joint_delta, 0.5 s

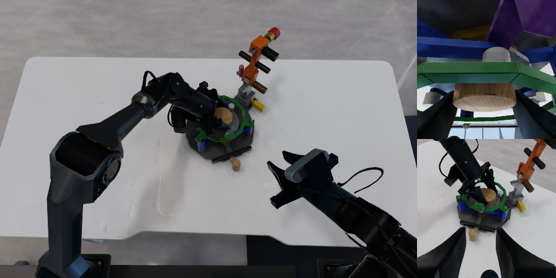R joints 43 50 -31 -21 19 23, 223 -132 229, 68 50 -53, 60 -80 0, 31. L joints -27 126 -94 -42 46 -99, 406 -16 72, 10 -59 -80, 99 15 0, 59. Camera 2 1 852, 40 2 -92, 2 -100 -1

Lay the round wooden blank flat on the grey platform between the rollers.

R513528506569457456507 L500500500499499500510
